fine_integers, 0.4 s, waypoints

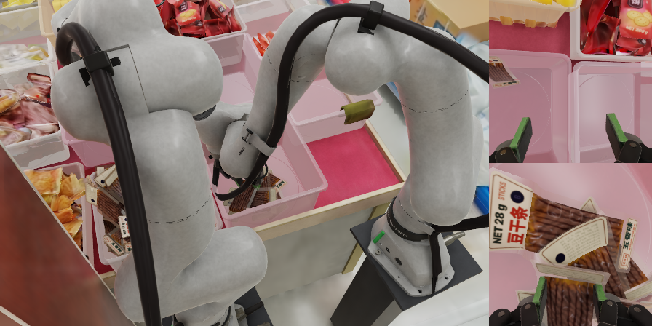R 334 8 39, -14 -29 -95, -71 -64 30, 51. L 700 178 369, 35 -27 -90, -5 -96 27, 83. Camera -283 304 1113, 53 -24 -82, -41 -91 0
33442,847,3920,25835,-11247,-143,5128,70007,17824,36902,28143,33,5117,8337

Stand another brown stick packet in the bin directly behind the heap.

33223,676,4123,25767,-11207,-150,1167,70044,17838,36928,28144,42,5123,8389
